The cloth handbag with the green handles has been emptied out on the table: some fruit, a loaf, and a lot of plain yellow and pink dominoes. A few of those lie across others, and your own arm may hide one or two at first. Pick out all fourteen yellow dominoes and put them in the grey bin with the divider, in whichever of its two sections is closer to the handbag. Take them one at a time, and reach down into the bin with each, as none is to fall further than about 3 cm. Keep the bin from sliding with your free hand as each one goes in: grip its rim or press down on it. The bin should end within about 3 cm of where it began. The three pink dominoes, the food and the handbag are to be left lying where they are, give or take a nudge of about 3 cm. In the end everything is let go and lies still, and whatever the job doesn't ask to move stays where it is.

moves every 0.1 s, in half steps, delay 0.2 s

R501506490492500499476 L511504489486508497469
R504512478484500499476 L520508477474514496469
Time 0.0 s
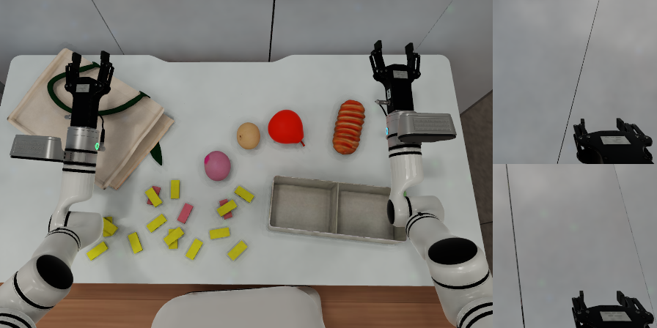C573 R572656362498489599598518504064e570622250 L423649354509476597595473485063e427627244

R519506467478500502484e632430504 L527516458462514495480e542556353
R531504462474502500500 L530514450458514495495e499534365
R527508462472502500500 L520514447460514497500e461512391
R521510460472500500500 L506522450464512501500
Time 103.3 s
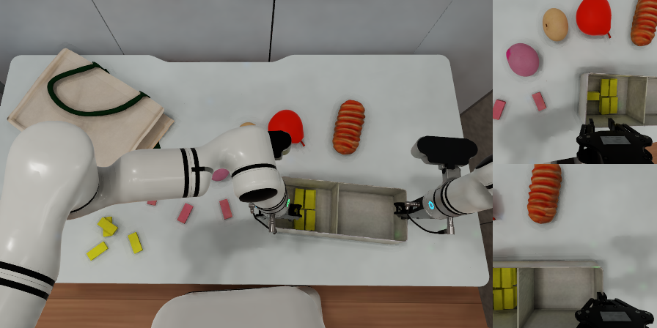C573 R584698281500600500599500489002e577562274 L514688280518598497598482496032e449588275

L422496496500490504500
L420500498500488504500
L422508494500490504500
L424510494502490504500
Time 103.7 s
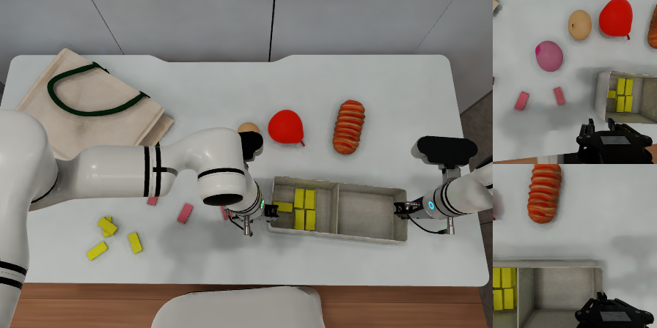C573 R584698281500600500599500489002e577562274 L503687278516599497599484502032e440586276

L426514492502490504500e437514489
L426516492500490504500e437518485
L425518490498488504500
L425518490500488504500
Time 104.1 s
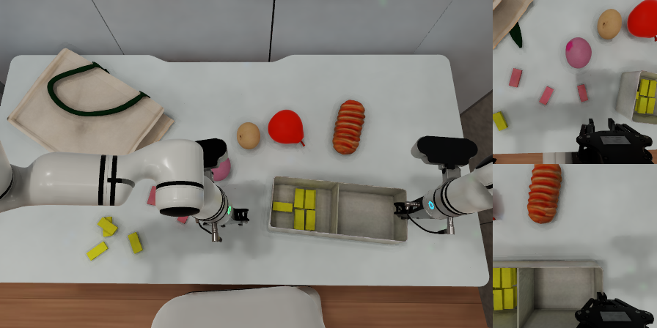C573 R584698281500600500599500489002e577562274 L488689276513599499599487508032e428587275

L427518490500488504500
L427520490500490504500
L427518490500490504500e440518467
L425518488500488504500e439522461
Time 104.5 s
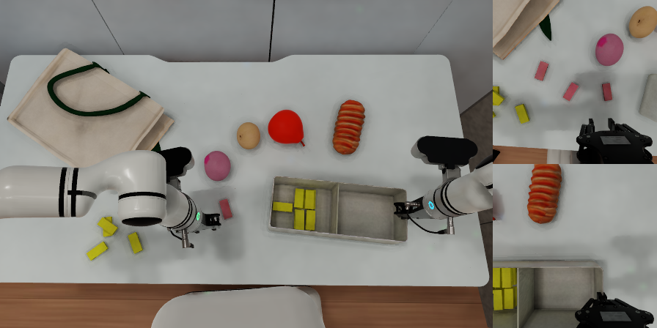C573 R584698281500600500599500489002e577562274 L474693274511599499598490515032e416588271

L425520486500488504500
L425520486500488506500
L427518488500490504500
L427518488500490504500e449510456
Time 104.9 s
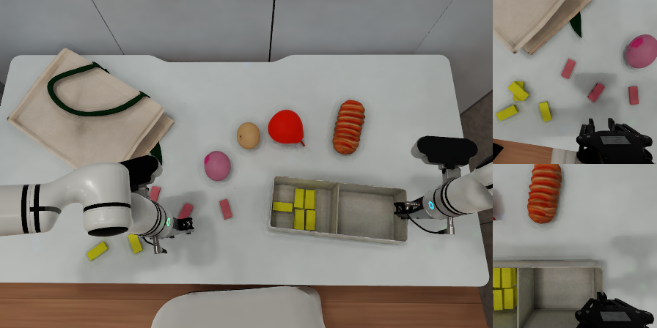C573 R584698281500600500599500489002e577562274 L458697272507600500597493523032e404591263

L427520488500488504500e452512452
L433520485498488504500
L459512491498492504500
L464510495500492504500
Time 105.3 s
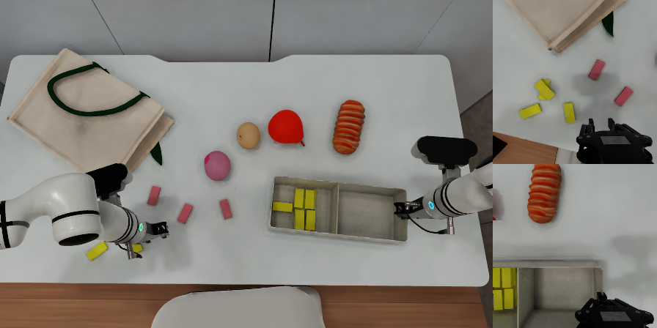C573 R584698281500600500599500489002e577562274 L446700270506600500596495529032e397592257

L466510493500492502500
L468508493500494504500e484508477
L476508496500494504500e488512479
L480510494500492502500
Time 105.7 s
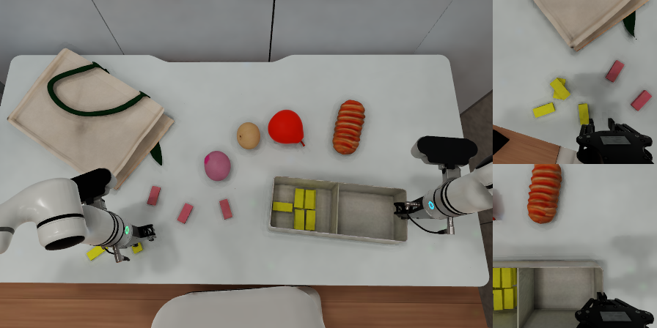C573 R584698281500600500599500489002e577562274 L439703269503600500594497533032e393592253

L481508492500494502500
L484506497500494502500
L484506499500492502500
L486506499500492502500
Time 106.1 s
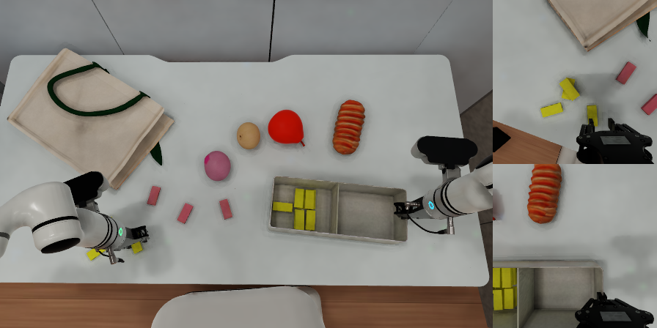C573 R584698281500600500599500489002e577562274 L435704268502600500593498537032e392594251

L490510499
L492512499500496502500
L498508496
L500502496
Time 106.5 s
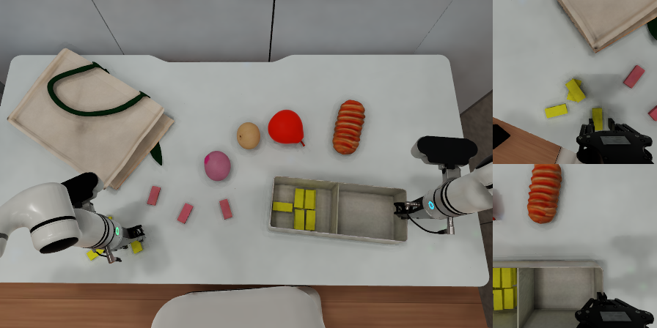C573 R584698281500600500599500489002e577562274 L433706268500600500591500541032e391594250

hold
hold
L498508498
L498514498
L500514498
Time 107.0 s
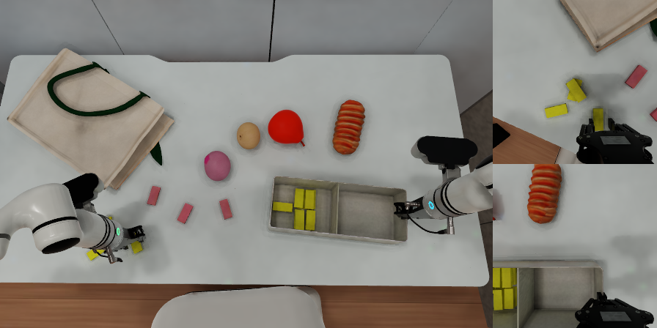C573 R584698281500600500599500489002e577562274 L433707268500600500591500542032e392595250

L502512498
L502514498
L502516498
L502510498
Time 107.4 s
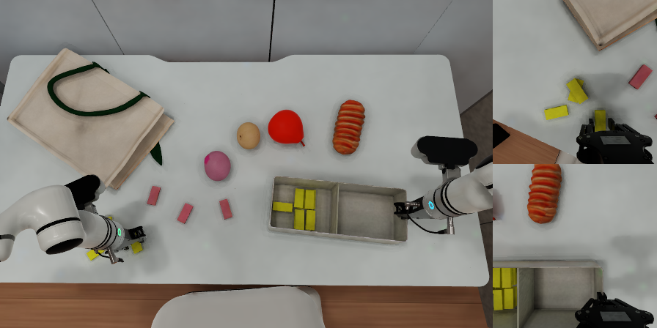C573 R584698281500600500599500489002e577562274 L432710268500600500591500542032e392597249

hold
hold
hold
L500500500500500500468
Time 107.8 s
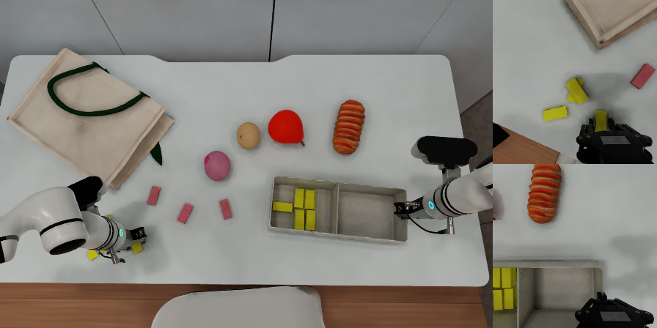C573 R584698281500600500599500489002e577562274 L433711268500600500591500542032e393598249

L500500500500500500468
L500500500500500500481
L500498500500500500482
L504482500500500500482
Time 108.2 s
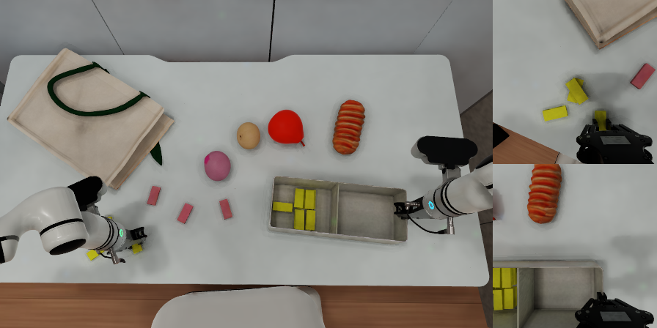C573 R584698281500600500599500489002e577562274 L433711268500600500591500542019e393597250

L510464503502502500482
L533446513504504498490
L553438518504508496490
L576434524504510496490e526496530
L584434527504510496490e537504537
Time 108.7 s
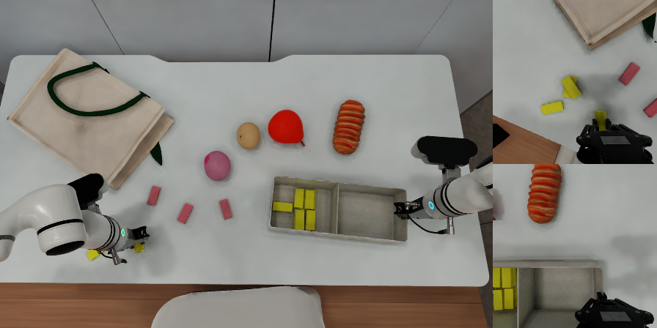C573 R584698281500600500599500489002e577562274 L439702269502600501592498539019e394595252

L585448517504512494490
L571458516504510494490
L539476509502506496490
L541480509502506496490
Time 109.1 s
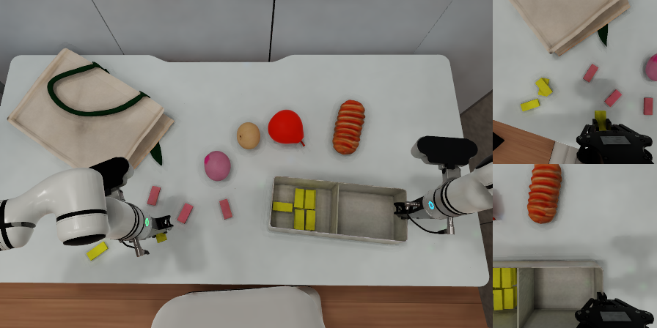C573 R584698281500600500599500489002e577562274 L454691273504600504594495533019e400594259

L553476510502508498490
L571472516504510494490
L571474516504510494490e546512524
L569480516504510496490e548516522
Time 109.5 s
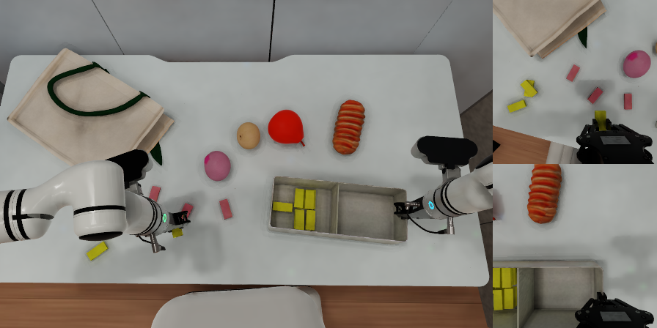C573 R584698281500600500599500489002e577562274 L462687275507600505595492529019e405594263

L571486514504510496490
L573488516504510494490
L573490518504510494490
L573494516504510494490
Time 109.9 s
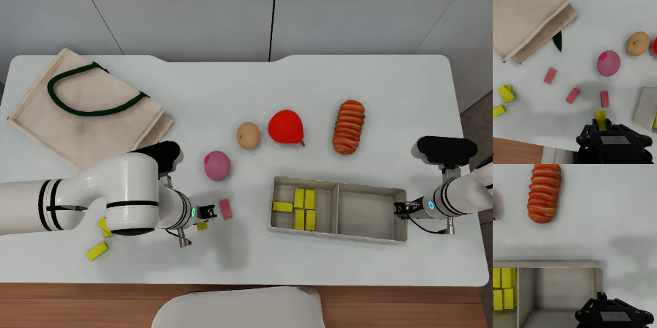C573 R584698281500600500599500489002e577562274 L476684278510599508597489522019e415596268

L575498514504510494490
L575502514504512494490
L575504514504512494490e558520503
L575508514504510494490e556522498
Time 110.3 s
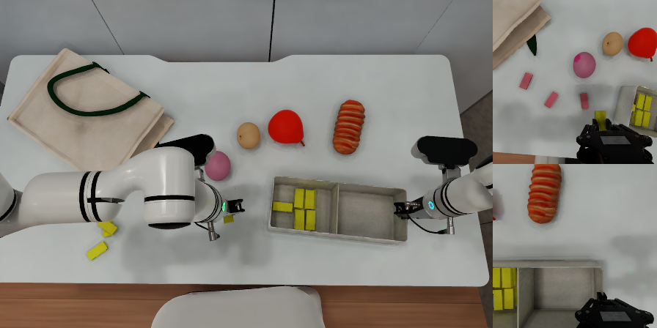C573 R584698281500600500599500489002e577562274 L490684282514599510598485515019e426597271

L573512510504508496490
L573512512504510496490
L573514512504510494490
L571516512504510494490
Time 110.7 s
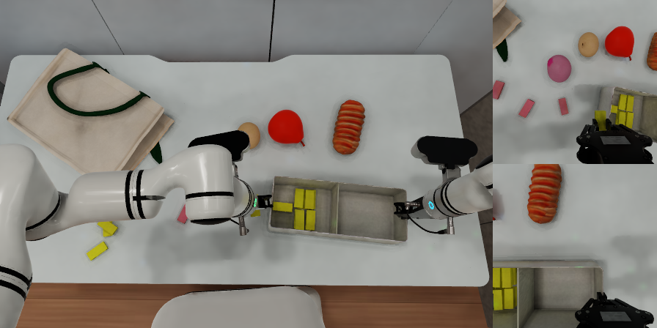C573 R584698281500600500599500489002e577562274 L504686285517598512598482508019e437600271

L571516512504510494490
L571518512504510494490
L571520512504510494490
L565524509502510494490
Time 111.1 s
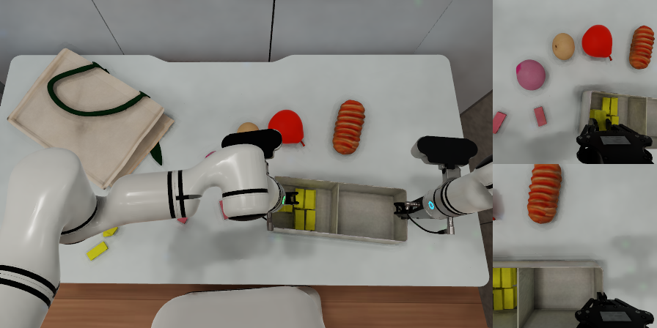C573 R584698281500600500599500489002e577562274 L517690288521597514598478501019e447602270

L558524507502508496490
L536514501
L530514498502506496490
L528518504502508494490e520492498
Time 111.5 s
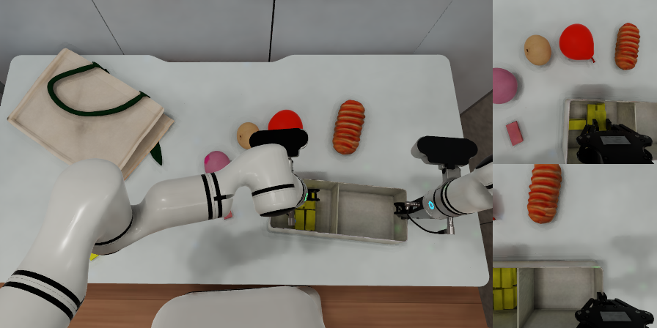C573 R584698281500600500599500489002e577562274 L529695291525596515597476494019e457603267

L520516504502506496490e518488501
L518510505502504498490
L514514505502504498490
L512514499500504498490
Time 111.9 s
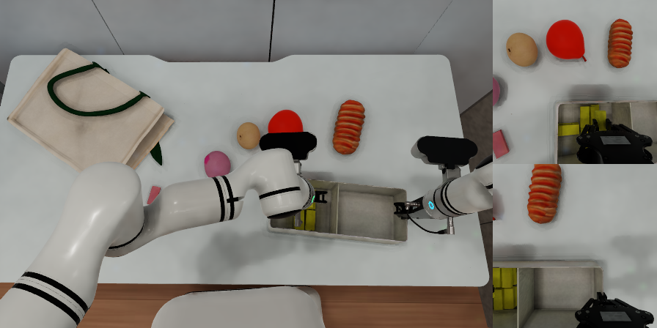C573 R584698281500600500599500489002e577562274 L533698292528595516596474490019e460602266

L508512499
L506512500
L508510499e510492501
L508510499e510490501
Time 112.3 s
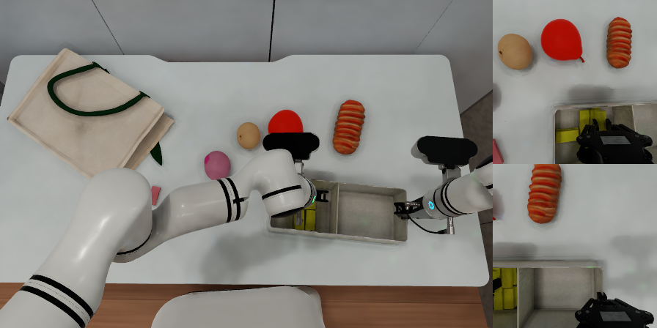C573 R584698281500600500599500489002e577562274 L534701293528595516596474487019e463603265

L508508503
L506506500
L504502496
hold
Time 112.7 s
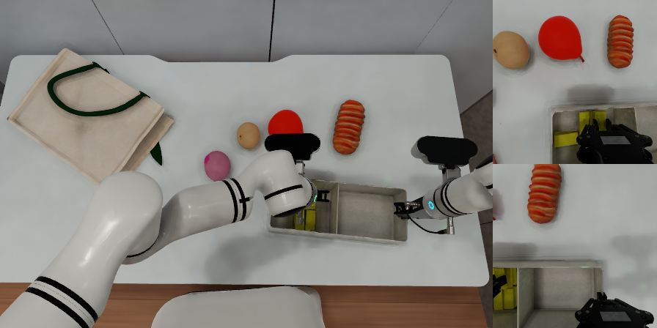C573 R584698281500600500599500489002e577562274 L535703293528595516596473487019e465603264

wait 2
L502498500500500498514
L502498500500500498514
L498498502500500500512
L496496502
